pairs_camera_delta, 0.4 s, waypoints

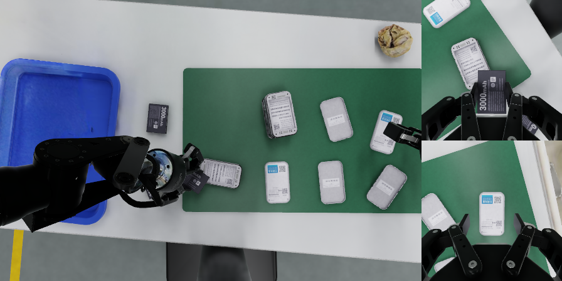R 434 -21 615, 11 -32 94, 95 30 -1, 75. L -42 88 637, 33 23 92, -56 83 0, 47. Camera 695, -1 -1 -100

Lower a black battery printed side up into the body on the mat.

R: rotation rx=+0.0 ry=+0.0 rz=-0.1 grip=-1 | L: position x=+48 y=-4 z=-2 rotation rx=+0.0 ry=-1.4 rz=-17.1 grip=-11
